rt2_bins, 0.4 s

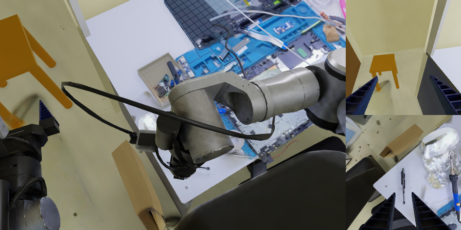R 290 -66 89, 7 11 -99, 82 -57 0, 33. L 537 228 174, 96 -14 -26, -14 -99 1, 103. Camera 142 32 821, 33 -16 -93, -45 -89 0

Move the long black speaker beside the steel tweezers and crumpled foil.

1 128 128 128 128 128 128 172 128 128 128 128 128 128 0
